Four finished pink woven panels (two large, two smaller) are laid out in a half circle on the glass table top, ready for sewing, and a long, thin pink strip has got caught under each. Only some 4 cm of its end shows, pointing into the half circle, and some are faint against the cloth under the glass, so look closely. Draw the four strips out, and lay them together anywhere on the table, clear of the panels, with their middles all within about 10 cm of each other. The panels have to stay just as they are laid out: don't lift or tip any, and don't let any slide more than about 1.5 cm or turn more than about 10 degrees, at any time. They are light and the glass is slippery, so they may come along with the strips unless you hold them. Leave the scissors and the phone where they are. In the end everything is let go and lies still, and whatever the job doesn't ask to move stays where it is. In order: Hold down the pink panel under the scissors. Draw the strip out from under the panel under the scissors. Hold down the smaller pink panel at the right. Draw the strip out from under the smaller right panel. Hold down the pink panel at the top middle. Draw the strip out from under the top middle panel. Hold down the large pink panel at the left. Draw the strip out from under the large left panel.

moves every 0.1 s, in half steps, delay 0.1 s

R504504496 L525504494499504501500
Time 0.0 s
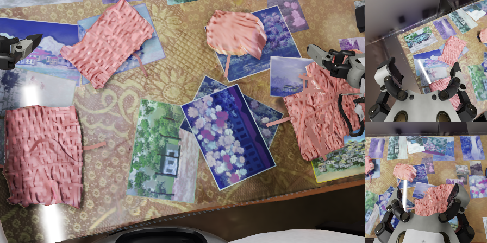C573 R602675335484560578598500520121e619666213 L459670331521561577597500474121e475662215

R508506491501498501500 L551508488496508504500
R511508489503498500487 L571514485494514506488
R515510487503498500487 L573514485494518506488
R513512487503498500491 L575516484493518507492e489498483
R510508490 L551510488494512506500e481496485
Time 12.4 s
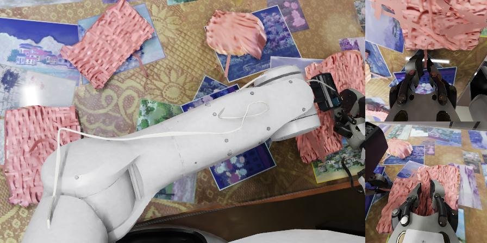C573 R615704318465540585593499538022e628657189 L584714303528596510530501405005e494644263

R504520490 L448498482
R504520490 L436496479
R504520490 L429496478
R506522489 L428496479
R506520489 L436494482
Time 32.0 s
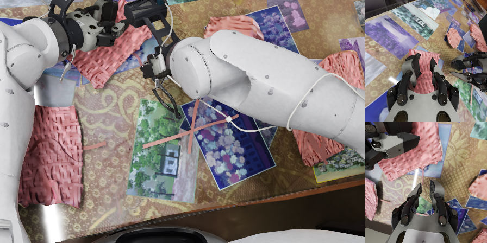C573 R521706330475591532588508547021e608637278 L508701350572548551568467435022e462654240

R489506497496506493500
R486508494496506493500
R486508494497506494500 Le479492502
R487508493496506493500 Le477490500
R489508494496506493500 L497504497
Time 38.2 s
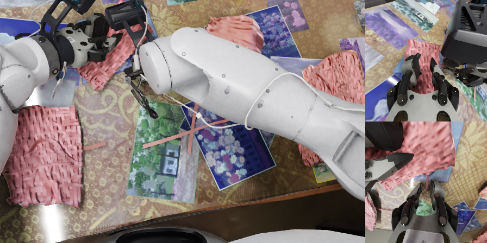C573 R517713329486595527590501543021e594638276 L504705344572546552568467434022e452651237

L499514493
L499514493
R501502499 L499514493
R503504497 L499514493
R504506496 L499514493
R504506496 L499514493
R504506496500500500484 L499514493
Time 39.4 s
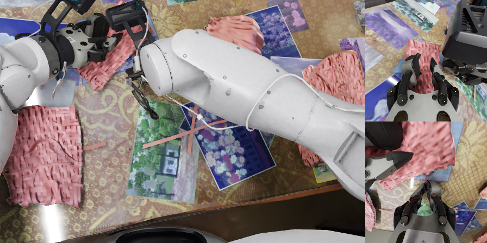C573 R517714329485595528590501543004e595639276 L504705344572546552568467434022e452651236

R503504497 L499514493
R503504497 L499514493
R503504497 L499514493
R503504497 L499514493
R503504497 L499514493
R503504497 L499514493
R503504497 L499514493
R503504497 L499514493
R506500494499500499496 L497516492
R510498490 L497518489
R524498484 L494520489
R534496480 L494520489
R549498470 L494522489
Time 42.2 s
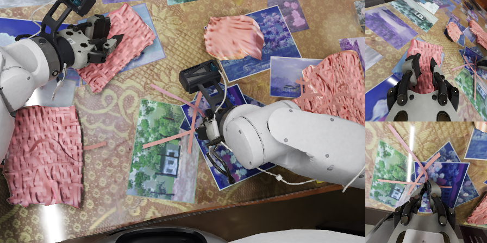C573 R550712301486595527590501543004e634646263 L505705344573545552567467434022e449649237

R513500490e513514476 L494518492
R508500489 L494520492
R508498491 L494520492
R510498493 L494518492
R510498493 L494518492
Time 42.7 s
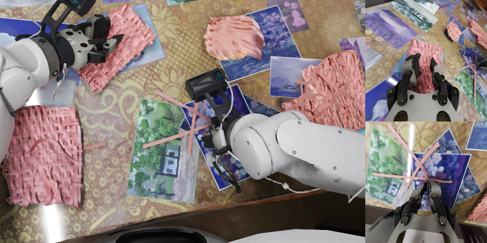C573 R553712298486595527590501543004e636648259 L505705344573545552567467434022e449649237

R507498496e507510482 L494520492
Re503510486 L494520492
L494518492e490494502
R497496503 L494518492e492494500
R497496503 L494520492
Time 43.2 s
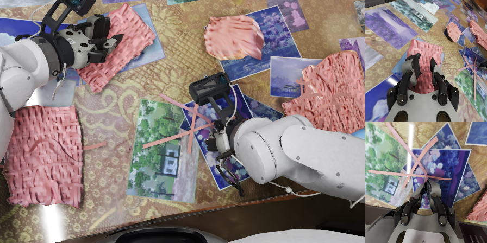C573 R554713297487595527590501543004e637649257 L505705344573545552567467434022e448648238

R497496503 L494520492
L494520492
L494518492
L494518492
L494520492
R500498500500500500518 L497508497
R500498500500500500518 L500496506
R501490501500500500515 L499482504
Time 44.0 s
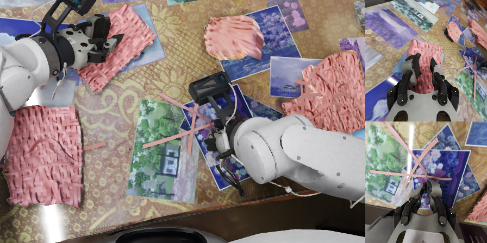C573 R554712297486595527590501543018e637649257 L505705344572547551568467434022e447648238

R501484501 L499470504
R493476501501494501500 L494462494
R483474500501488501500e493498507 L491464486504500501500
R462476496500476500500e479498516 L480468463507502504500
R445478493500466500500 L474470446510504504500
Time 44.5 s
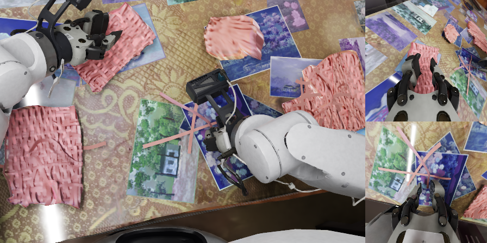C573 R550707297483595526586501552021e635648260 L503697341572547551568469433022e442645233

R435482492500462500500 L468478438510504504500
R435488492500462500500 L468486435509504506500
R435492492500462500500 L468492435509504506500
R435494492500462500500e458478543 L470494434509504506500
R433496494500462500500e457474544 L468496432509506506500
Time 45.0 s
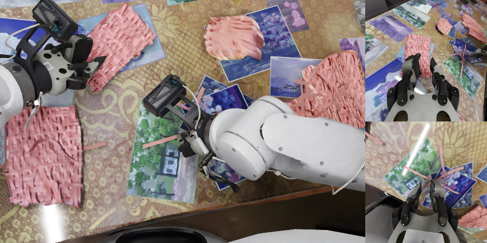C573 R533704294475595517563502578021e625646266 L495694325572546553566478429022e432639219

R436496499504462499500 L468498432509506506500
R435500495501462499500 L468502432509504506500e480468444
R433502491500462500500 L470506431509504506500e481468445
R433504494500462500500 L468508432509504506500
R435508492500462500500e442474527 L467508434509504506500
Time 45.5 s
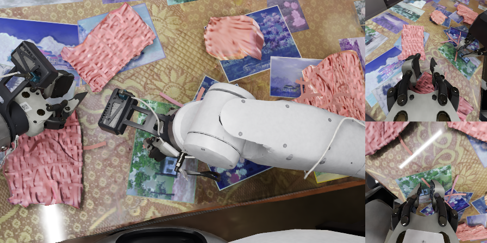C573 R517704293470595509531501595021e613642274 L487694309572544554564488424022e426630206

R435510492500462500500e439472525 L468512432507504504500
R441510498501464499500 L471516435507504504500
R460506498501480499500 L481512459504502504500
R467510496501484499500 L486512469503502503500
R469514495500478500500 L486510472506504503500
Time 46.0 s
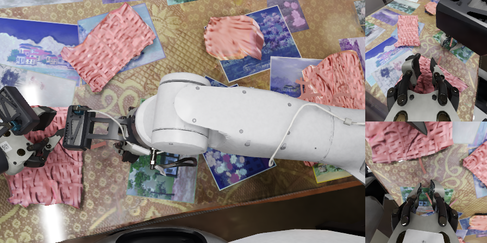C573 R505706291469595501507501600021e602638277 L482696297572544554563493422022e423623199

R469512497500480500500 L483516469504502504500
R476510499500486500500 L486512475e503496483
R487506499500492500500 L493506485e504500487
R490508499500492500500 L494506492503502500500
R490510499500488500500 L494508492
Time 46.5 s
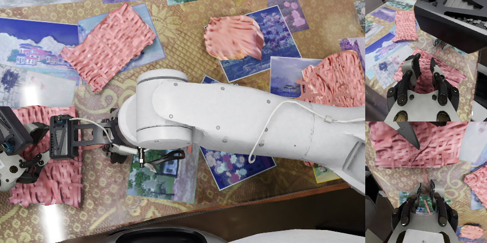C573 R499709290469595497492501600021e595637277 L479699291572543554561498421022e423621197

R490512499500488497500 L494512492504500501500
R492510500501490499500 L497510492
R492508500500490500500 L498512490501502501500
R494510500500490500500 L498510490
R493510501500492500500 L499508493503500500500
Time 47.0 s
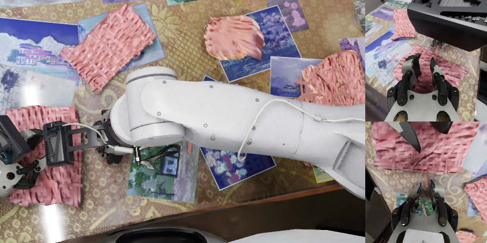C573 R497711290470595493482501598021e592636277 L478702288572543554560500420022e423621196

R497506500 L499504496
L500502497
hold
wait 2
R503506500501488499500 L506500500
R503510497501476499500 L511500500
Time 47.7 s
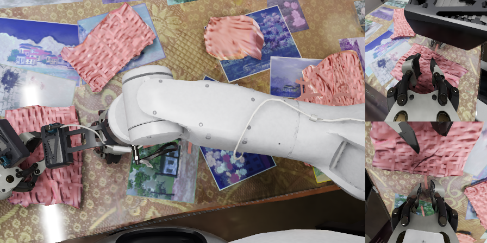C573 R496712290470595492479501598021e591636277 L477702288572543555560501420022e424622196

R503506500501486499500 L510504498
L504508496
L500510497
L500510497
L500510497
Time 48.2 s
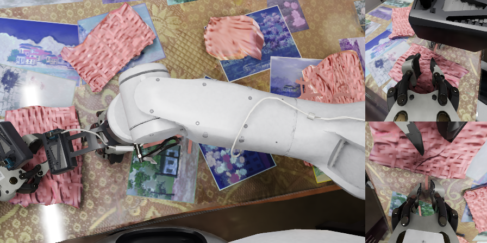C573 R497713289471595490471501596021e590635277 L478704287572543555560501420022e424623195

L500512494
L500500500
L500500500
hold
hold
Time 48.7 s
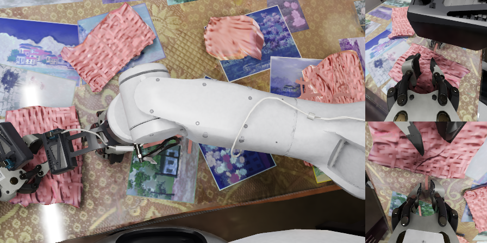C573 R497713289471595491471501596021e590635277 L479704287572542555560501420022e425624195

R500502500 L499504499
R500506500 L499504496
R501506499 L499506496
R503506497 L499508493
R503506497 L499508493
R504508499 L499510493
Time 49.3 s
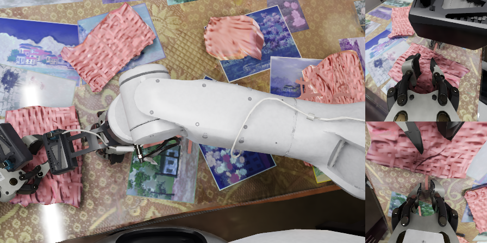C573 R497714290471595491471500596021e590635277 L478704287572542555560501420022e425624195

R503506497 L500508494
R503506497 L499508496
R503506497 L499508496
R503506497 L499508496
R503506497 L499508496
R503506497 L499506496
R503506497 L499506496
R503506497 L499508496
R504506496499500499494 L499508496
R504506496499500499494 L500510494
R504506496500500500485 L500510494
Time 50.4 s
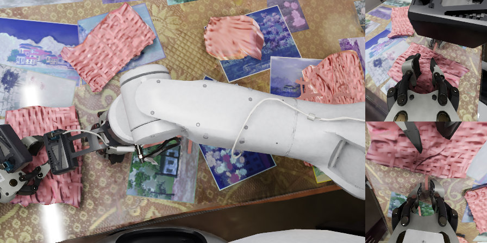C573 R497714290471595491471500596017e590635277 L478705287572542555560501420022e425624195

R504506496500500500488 L499508496
R503506497499500499494 L497508494
R503504497 L497508494
R503504497 L497508494
R503504497 L497508494
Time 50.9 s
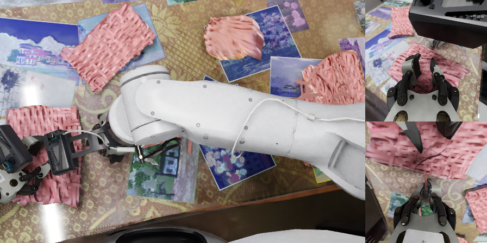C573 R497714289471595491471500596005e590635277 L478705287572542555560501420022e425624195

R503504497500500500506 L499508496
R503504497 L499508496
R503504497 L497508494
R503504497 L497508494
R503504497 L499508496
R504504499 L499508496
R504504499 L497508494
R503504500 L497508494
R507500499499500499490 L499510493
R513496501 L497514492
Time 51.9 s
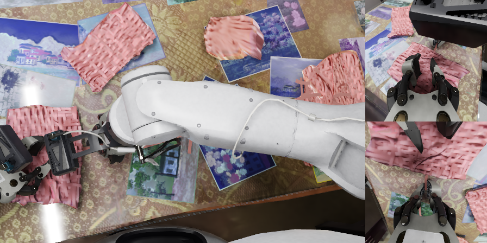C573 R498714289471595491471500596005e592636277 L479705287572542555560501420022e425624195

R528494505 L497514492
R540494508 L496514493
R557494514 L496514493
R568494516 L494514492
R575494521 L496512493
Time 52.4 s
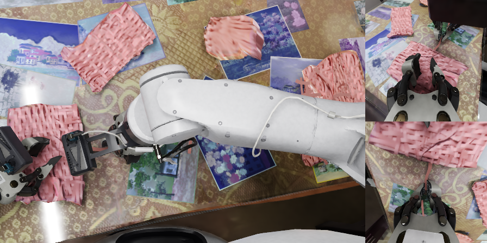C573 R508713289471595490470501595005e601636279 L478705286572541555560501420022e425624195

R577492522 L499510493
R569492521 L499510493
R571492522e566502492 L499510493
R572492523e568502488 L499510493
R567494521 L499508493
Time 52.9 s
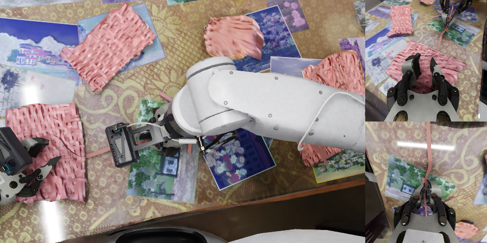C573 R523711293471595490470501595005e615635279 L478706286572542555560501420022e425624195

R568496522 L499508493
R571494525 L499508496
R567494526 L499506496
R567494529 L499506496
R562496528 L499506496
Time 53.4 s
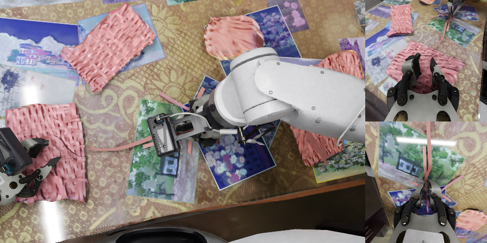C573 R541711297472595489470502595005e630633276 L478706286572542555560501420022e425624195

R560498528 L499506496
R537496519 L499506496
R528496517 L499506496
R526498517 L499506496
R527500518 L499506496
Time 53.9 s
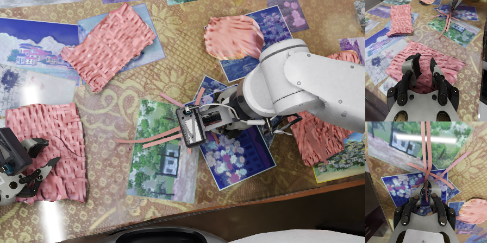C573 R551711301472595490470502595005e637631275 L478706286572542555560501420022e425624195

R523498517 L499506496
R517498514 L499506496
R513498513 L499506496
R511498511 L499506496
R511496511 L499506496
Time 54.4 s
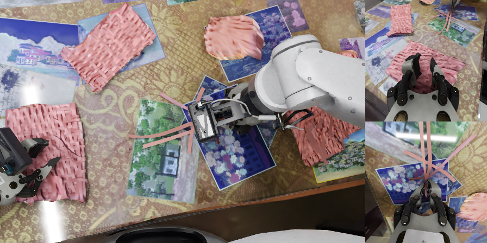C573 R556712304472595490470502596005e640630273 L478706286572542555560501420022e425624195

R513496513 L499506496
R511496511 L499506496
R506496508 L499506496
R500496506e503488506 L499506496
R497496506e503488506 L499506496
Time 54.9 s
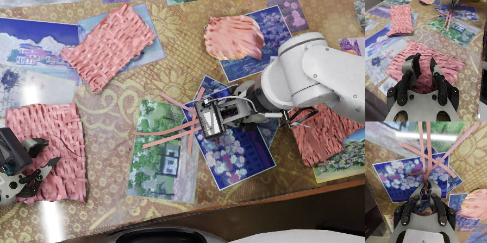C573 R558712305472595490471502596005e641629273 L478706286572542555560501420022e425624195

R500496506 L499506496
L499506496
L499506496
L499506496
L499506496
L499506496
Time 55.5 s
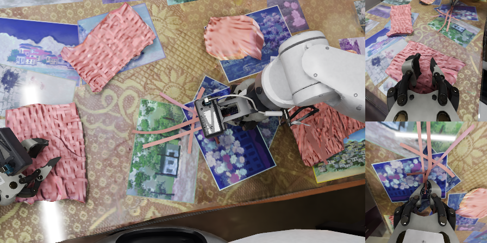C573 R558712305472595490471501596005e641628274 L478706286572542555560501420022e425624195

L499506496
R500498500500500500518 L500502497
R500498500500500500518 L501498501
R500490500500500500514 L501482501
R500484500 L500468500
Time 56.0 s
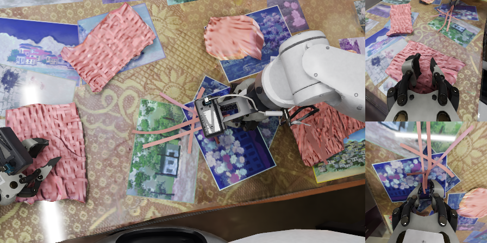C573 R558711305471595490471501596019e642627274 L478706286572543555560501420022e425623195

R500440500 L500442503
R500400503 L500428503
R497378509 L501420501
R500378508 L501422499
R501426507 L504452499e494466492
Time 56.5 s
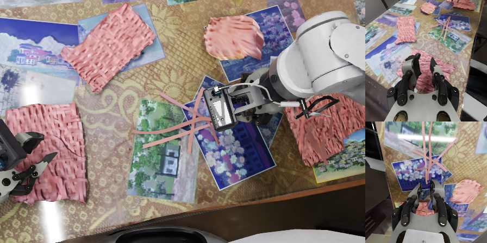C573 R558689304472595489471503596021e645620275 L478689286572543555561501421022e420611195

R500474508 L504484499e503496491
L501496501
L501494504
L503494503
L501494504
L503496503
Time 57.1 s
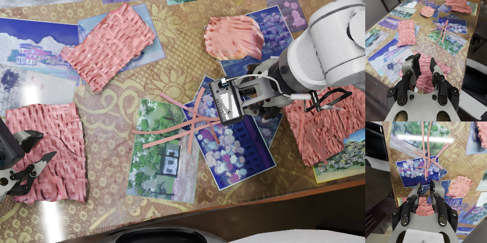C573 R558686305471595490471501596021e646616276 L478688285572543555560501420022e419607194

L501496501
hold
hold
hold
hold
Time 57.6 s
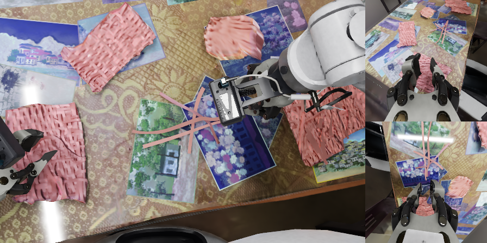C573 R558686305471595490471501596021e646616276 L478687286572543555560501420022e419607194

hold
hold
hold
hold
hold
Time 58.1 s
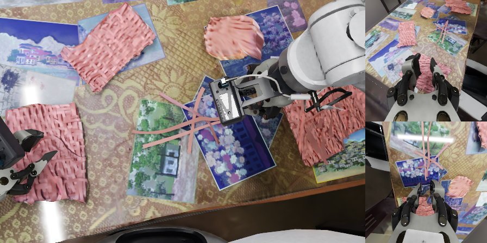C573 R558686305471595490471501596021e646616276 L478687286572543555560501420022e419607194

hold
hold
hold
hold
hold
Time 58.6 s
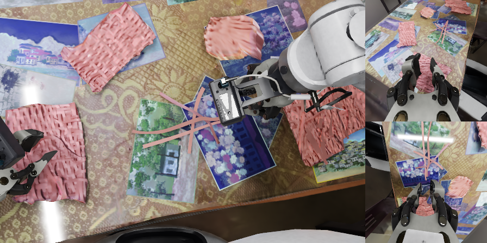C573 R558686305471595490471501596021e646616276 L478687286572543555560501420022e419607194

done
